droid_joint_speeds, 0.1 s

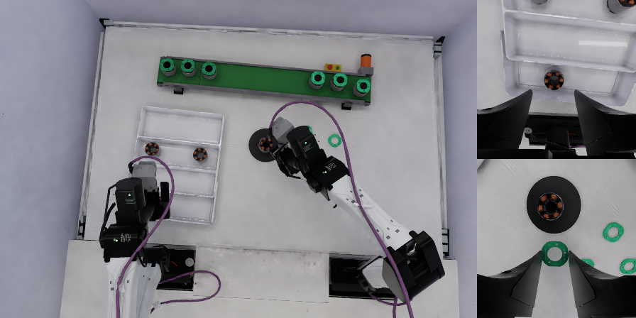R joints 36 101 68 -23 -5 -6, 326 -50 82, 39 40 -83, 70 -72 -2, 39. L joints 4 46 38 -53 0 3, 175 319 111, 49 4 -87, 4 -100 -2, 66. Camera 159 77 1064, 15 1 -99, 5 -100 0

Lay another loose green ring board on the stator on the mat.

[0.04, 0.06, 0.02, 0.04, 0.01, 0.02, 1.00, 0.07, -0.02, -0.13, 0.12, 0.04, 0.04, 0.29]
